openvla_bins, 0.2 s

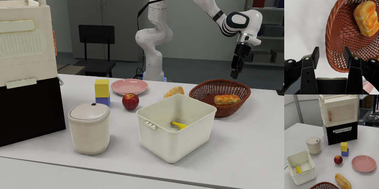R 474 -95 1302, -32 95 2, -54 -17 -82, 49. Camera 542, 0 -91 -41

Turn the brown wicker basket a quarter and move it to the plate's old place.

124 142 128 128 128 128 142
